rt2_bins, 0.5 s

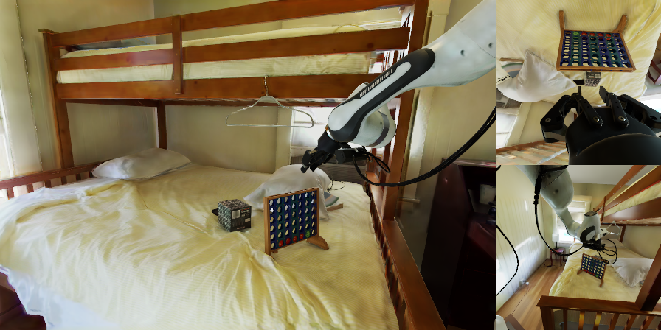R 639 -155 335, 61 -9 -78, 15 99 1, 47. Camera 161 603 523, 71 -67 -20, -68 -73 2

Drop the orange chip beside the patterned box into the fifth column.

0 128 128 128 128 128 128 120
